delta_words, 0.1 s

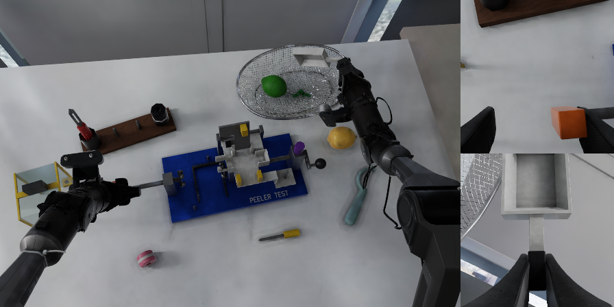R 265 743 555, -19 8 98, -49 -87 -2, 12. L -264 794 268, -6 88 46, 99 0 12, 66. Camera 893, 0 91 41, 100 0 0

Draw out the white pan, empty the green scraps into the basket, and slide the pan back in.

R left 3 up 3 near 1 tipaway 5 ccw 1 tipright 6 close 12 L right 0 close 1
